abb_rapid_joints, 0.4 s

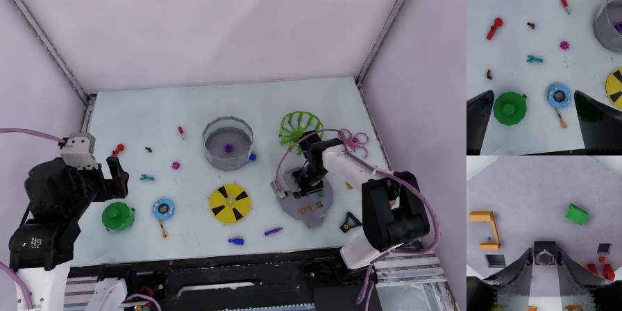R joints 13 93 56 -54 -15 -98, 257 -243 40, -8 24 -97, 95 32 0, 22. L joints -2 44 64 -51 2 2, 230 300 299, 86 -6 -51, -7 -100 0, 84. Camera -91 5 923, 49 -2 -87, -7 -100 -1
T_ROB_R: MoveAbsJ [12.6,93.4,55.5,-54.0,-15.2,-97.6], vmax, fine, tool0;
T_ROB_R: g_MoveTo 21.9;
T_ROB_L: MoveAbsJ [-1.5,44.2,64.2,-51.1,1.7,2.0], vmax, fine, tool0;
T_ROB_L: g_MoveTo 83.8;

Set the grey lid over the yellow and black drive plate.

T_ROB_R: MoveAbsJ [16.5,89.3,65.2,-65.2,-15.4,-87.5], vmax, fine, tool0;
T_ROB_R: g_MoveTo 8.8;
